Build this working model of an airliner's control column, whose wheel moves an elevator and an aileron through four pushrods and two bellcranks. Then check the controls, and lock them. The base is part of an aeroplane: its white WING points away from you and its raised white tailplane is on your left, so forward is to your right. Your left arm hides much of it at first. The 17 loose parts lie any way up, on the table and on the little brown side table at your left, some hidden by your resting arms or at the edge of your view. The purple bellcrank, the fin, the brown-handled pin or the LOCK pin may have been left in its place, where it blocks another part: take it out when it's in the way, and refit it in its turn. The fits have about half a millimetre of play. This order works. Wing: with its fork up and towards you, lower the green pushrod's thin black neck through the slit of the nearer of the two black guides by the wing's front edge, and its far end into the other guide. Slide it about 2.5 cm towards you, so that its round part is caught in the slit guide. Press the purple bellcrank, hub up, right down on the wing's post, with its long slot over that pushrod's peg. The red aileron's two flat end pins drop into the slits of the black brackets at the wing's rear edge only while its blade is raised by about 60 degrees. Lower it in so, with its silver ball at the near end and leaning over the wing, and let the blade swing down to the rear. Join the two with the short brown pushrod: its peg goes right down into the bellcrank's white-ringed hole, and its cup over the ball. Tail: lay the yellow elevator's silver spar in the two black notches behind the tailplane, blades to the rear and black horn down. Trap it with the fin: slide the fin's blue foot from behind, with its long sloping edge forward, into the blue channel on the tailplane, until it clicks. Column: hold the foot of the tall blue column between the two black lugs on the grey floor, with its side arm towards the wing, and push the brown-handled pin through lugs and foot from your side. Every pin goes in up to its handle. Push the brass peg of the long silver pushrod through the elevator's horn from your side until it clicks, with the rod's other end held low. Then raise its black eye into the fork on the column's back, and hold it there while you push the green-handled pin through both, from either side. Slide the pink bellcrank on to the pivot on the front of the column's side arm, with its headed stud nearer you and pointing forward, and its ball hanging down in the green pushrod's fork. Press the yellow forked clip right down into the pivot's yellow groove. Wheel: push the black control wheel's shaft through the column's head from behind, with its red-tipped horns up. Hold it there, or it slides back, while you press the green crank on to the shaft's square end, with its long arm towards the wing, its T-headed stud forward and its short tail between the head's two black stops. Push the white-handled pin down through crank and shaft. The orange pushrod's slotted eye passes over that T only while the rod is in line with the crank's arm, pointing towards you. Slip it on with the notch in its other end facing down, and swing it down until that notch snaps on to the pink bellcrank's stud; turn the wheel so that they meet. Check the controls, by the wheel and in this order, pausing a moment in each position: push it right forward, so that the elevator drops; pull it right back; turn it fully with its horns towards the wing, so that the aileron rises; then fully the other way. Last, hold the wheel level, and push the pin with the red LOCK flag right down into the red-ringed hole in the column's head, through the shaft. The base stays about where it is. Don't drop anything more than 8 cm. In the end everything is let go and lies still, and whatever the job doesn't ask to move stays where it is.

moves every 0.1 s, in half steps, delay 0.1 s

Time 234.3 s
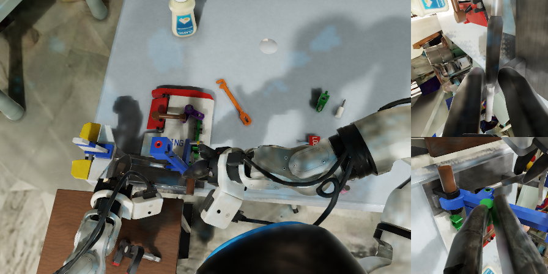C568 R493638285431571516431429514011e564585284 L461651301509549587483587453011e439609221

L494500500
hold
hold
hold
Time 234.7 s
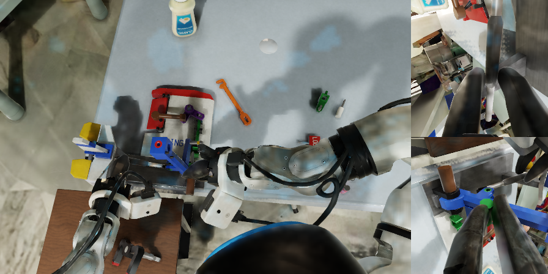C568 R493638285431571516431429514011e564585284 L460651301508548587483587453011e439609221

hold
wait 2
L501500498499500497490
L502500501499502496490
L502500501498502493490
